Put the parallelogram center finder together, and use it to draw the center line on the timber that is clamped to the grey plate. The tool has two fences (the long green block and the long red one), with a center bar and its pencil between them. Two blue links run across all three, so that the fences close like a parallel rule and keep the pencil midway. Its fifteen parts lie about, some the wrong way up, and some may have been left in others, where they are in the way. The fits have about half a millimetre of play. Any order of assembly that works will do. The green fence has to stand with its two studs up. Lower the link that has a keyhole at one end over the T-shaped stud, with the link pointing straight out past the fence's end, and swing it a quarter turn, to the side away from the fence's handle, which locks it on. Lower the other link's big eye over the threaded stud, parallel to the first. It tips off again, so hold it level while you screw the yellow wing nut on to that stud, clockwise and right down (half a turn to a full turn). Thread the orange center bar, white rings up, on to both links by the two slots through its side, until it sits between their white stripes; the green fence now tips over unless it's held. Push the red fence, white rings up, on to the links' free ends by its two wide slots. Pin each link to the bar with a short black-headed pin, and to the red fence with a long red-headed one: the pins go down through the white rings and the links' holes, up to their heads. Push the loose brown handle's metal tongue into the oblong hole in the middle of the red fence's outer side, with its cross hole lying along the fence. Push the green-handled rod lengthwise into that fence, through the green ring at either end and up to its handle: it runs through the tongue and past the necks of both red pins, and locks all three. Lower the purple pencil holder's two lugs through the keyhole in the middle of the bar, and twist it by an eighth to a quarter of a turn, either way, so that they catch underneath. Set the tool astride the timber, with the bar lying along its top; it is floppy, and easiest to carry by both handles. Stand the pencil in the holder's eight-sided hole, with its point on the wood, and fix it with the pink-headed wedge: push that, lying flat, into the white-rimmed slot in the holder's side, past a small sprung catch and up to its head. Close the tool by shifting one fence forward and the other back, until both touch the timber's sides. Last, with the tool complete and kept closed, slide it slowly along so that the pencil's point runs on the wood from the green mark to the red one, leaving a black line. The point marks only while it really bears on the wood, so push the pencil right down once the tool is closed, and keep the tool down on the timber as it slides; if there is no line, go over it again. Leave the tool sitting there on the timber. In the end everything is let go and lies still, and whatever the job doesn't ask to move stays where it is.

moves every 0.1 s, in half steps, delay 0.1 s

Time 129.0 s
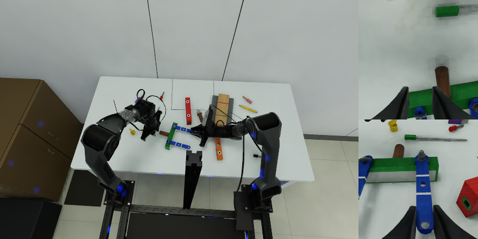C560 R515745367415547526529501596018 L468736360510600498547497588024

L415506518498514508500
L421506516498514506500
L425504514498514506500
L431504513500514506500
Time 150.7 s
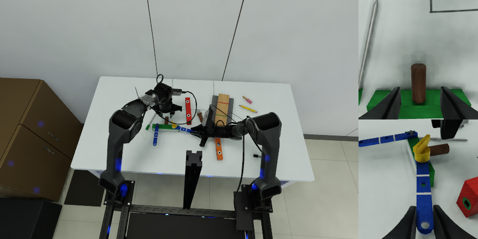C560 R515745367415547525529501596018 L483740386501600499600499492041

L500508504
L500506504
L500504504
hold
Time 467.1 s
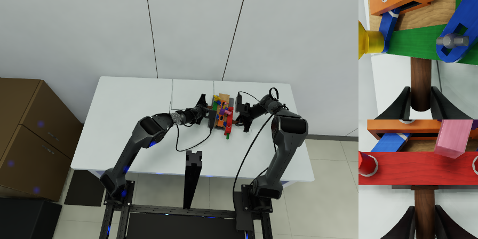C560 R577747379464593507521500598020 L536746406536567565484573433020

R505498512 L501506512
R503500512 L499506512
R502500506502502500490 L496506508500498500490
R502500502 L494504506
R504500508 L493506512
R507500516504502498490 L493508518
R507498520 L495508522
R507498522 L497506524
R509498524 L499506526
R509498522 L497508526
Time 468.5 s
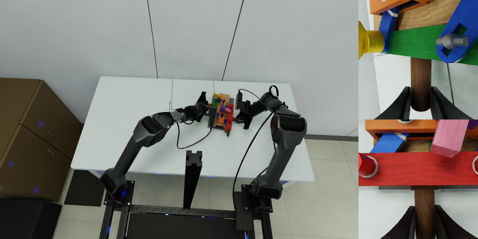C560 R578747384464593508522500598020 L536746410536567565484573434020

R507498520 L497508524
R507498520 L497506524
R507498518 L497506522
R509498518 L497508522
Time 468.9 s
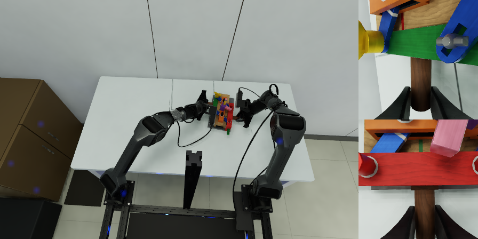C560 R578747386464593508522500598020 L537746412536567565483573434020

R507498518 L497508522
R507498520 L497506522
R507498520 L497506522
R507498518 L497508522
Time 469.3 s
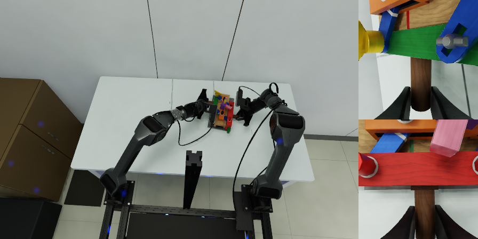C560 R579747388464593508522500598020 L537746414536567565483573434020

R507498518 L497506522
R507498518 L497506522
R507498514 L495508518
R506500510 L495508514
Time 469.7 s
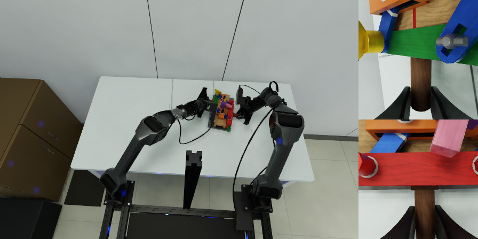C560 R579747390464593508522500598020 L538746417536567565483573434020

R504500508 L494508510
R504500506 L492508508
R504498506 L492508508
R504500506 L492508508
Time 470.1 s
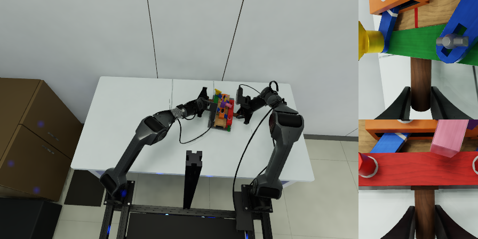C560 R579747391464593508522500598020 L538746417536567565483573434020

R504500504 L494508508
R504498504 L494506506
R504500504 L494506506
R502500502 L492508506
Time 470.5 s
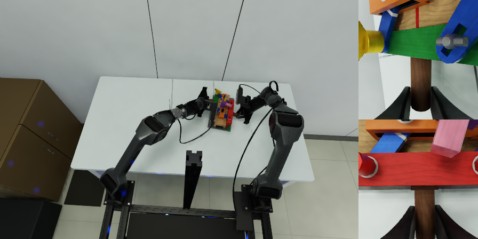C560 R579747391464593508522500598020 L538746417536567565483573434020

R502500502 L492508504
L492506506
L494506504
L496506502
L498504504
R500498500 L498502506
R500498506502502500490 L499504512
R503498512 L499506514
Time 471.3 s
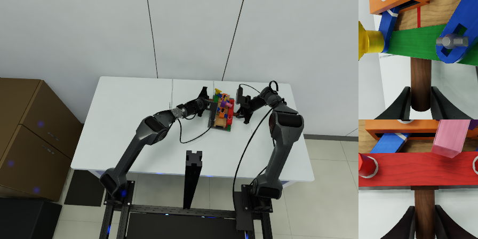C560 R579747392464593509522499597020 L538746418536567565484573433020

R503498514 L499504516
R503500512 L497504516
R503500512 L497504516
R502500510 L497504516
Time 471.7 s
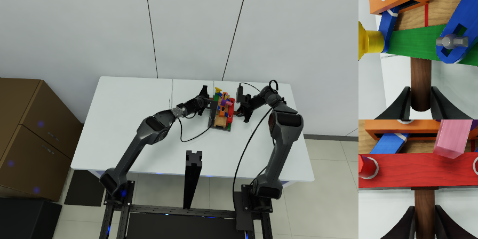C560 R580747394465593511523497597020 L539746420536567565484573433020

R502500510 L497504516
R502500510 L497504516
R502500510 L497504514
R502500510 L497504514
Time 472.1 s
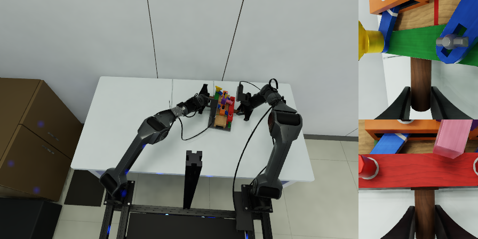C560 R581747396465593511523497597020 L539746423536567565484573434020

R502500510 L497504514
R502500510 L497504514
R502500508 L497504514
R500500508 L497504514500500502490
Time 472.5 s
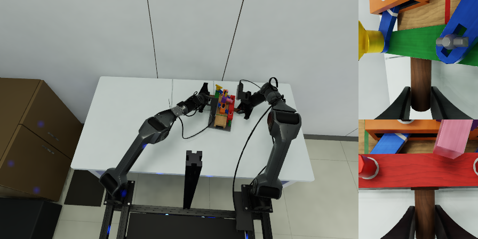C560 R581747399465593511523497597020 L540746425536567565484573434020

R502500510 L497504514
R502500510 L497504514
R500500506 L496504510
L494504506
